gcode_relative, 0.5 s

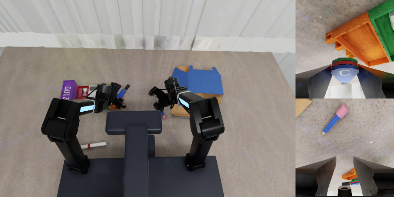R 341 -104 78, 19 44 -88, -76 63 15, 34. L 394 122 68, 54 -31 -78, 51 86 1, 39. Camera -97 -32 945, 49 -2 -87, -2 -100 1

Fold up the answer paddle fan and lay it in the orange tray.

T1 G91 G1 X-39.2 Y-31.3 Z-29.1 A-12.0 B3.5 C-30.3 S34.2
T2 G91 G1 X9.0 Y19.5 Z-17.7 A-0.4 B0.4 C23.9 S0.5
